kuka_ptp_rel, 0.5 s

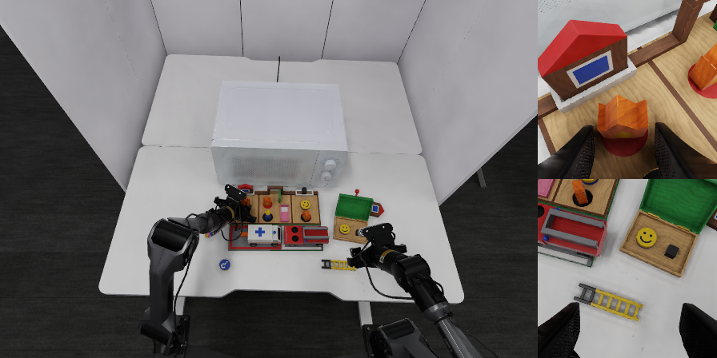R joints 17 50 -36 -3 46 3, 222 -246 193, 51 14 -85, 27 -96 0, 70. L joints -21 120 -54 24 -16 -16, 434 128 27, 62 -34 -71, -48 -88 0, 42. Camera -93 47 1073, 52 -1 -85, 2 -100 2

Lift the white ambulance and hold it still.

R: PTP_REL {A1 7.31, A2 20.42, A3 -11.14, A4 9.57, A5 0.00, A6 -21.44}
R: GRIP(71.2)
L: PTP_REL {A1 -0.87, A2 -18.47, A3 10.44, A4 -4.00, A5 10.59, A6 2.62}
L: GRIP(41.8)
